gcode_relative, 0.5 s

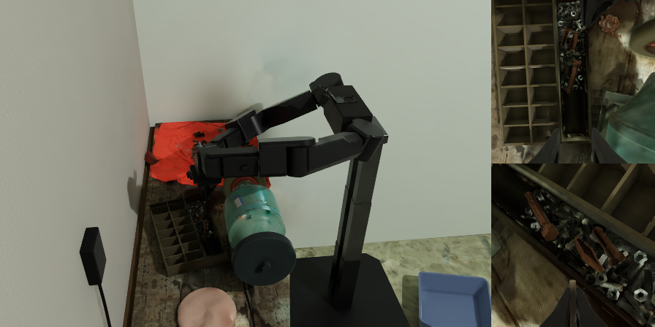R 552 129 81, 14 57 -81, 73 -61 -31, 4. L 550 289 262, 8 -36 -93, -98 -20 0, 24. Camera 559 1501 1177, -10 -82 -56, -99 12 0

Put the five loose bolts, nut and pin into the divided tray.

T1 G91 G1 X4.9 Y41.6 Z-32.6 A1.9 B-0.1 C3.7 S0.0
T2 G91 G1 X0.0 Y0.0 Z0.0 A0.0 B0.0 C0.0 S25.8
